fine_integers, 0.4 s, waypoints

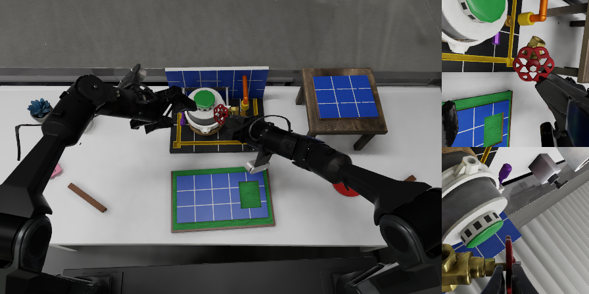R 378 -24 180, 58 71 -39, -42 67 61, 5. L 372 93 233, 25 -65 -72, 9 -72 69, 78. Camera 3 5 849, 42 -1 -91, -2 -100 0
37814,-2442,17967,-1814,21204,10133,452,37219,9326,23307,23744,2266,2628,7786

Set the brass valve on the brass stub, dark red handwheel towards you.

36751,-1156,20294,-2737,20144,11062,0,36561,6711,24385,23127,2185,2188,7852
